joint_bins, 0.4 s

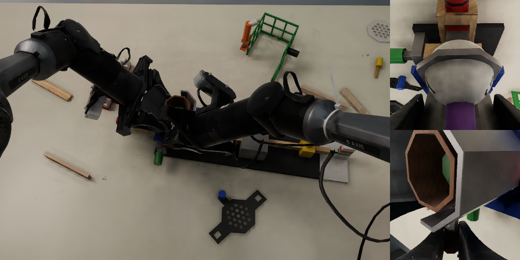R joints 39 105 -58 69 31 -9, 273 54 109, 12 69 -72, -12 -71 -70, 15. L joints -12 116 -77 -47 65 -65, 338 80 94, -13 -63 -76, 98 -19 -1, 66. Camera -4 23 705, 44 -2 -90, -1 -100 1

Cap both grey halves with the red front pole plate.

128 128 128 128 128 128 0 119 125 123 145 123 106 152
